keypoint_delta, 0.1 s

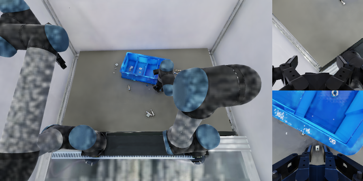R 143 944 520, -1 100 2, 97 0 23, 24. L -396 552 465, 2 100 1, 77 -1 -64, 85. Camera 967, -3 88 48, 100 4 0

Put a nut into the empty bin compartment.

R500501500504501501496501499 L500500500
